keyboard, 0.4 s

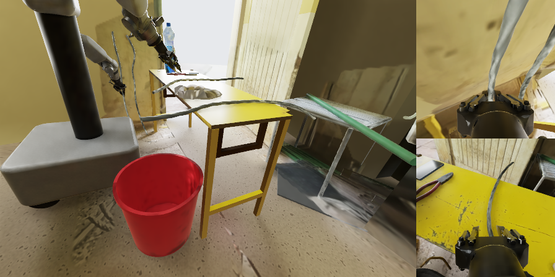R -156 129 997, 49 73 47, 75 -8 -65, 41. L -700 431 1495, -2 85 52, 98 -9 18, 13. Camera 199, 4 47 88, 100 -7 0

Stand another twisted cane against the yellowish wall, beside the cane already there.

R> d4 f6 k1 e1 L> a5 f9 w6 k1 q1 x13
